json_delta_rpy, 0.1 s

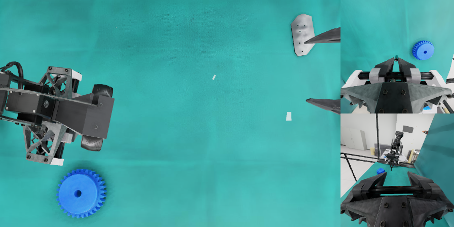R 0 -182 298, 0 100 -3, 98 1 18, 70. L -39 174 117, -1 -19 -98, -99 16 -2, 11. Camera -133 2 686, 20 1 -98, 0 -100 -1

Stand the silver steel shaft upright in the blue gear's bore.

{"left": {"position": {"x": -13.2, "y": 1.5, "z": 0.4}, "rotation": {"roll": 0.6, "pitch": -0.1, "yaw": -2.1}, "grip": 0.00}}
